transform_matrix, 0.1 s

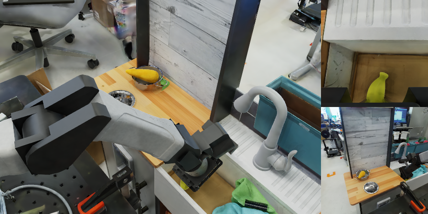R 552 -96 -69, 46 20 -87, 10 -98 -17, 28. Camera 238 -378 626, 43 56 -71, 79 -61 0
matrix: 0.884 0.096 0.457 0.552 0.005 -0.981 0.196 -0.096 0.467 -0.171 -0.868 -0.069; gripper: 0.028

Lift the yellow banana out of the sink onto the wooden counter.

matrix: 0.861 0.096 0.499 0.566 0.008 -0.985 0.175 -0.103 0.508 -0.147 -0.849 -0.017; gripper: 0.023
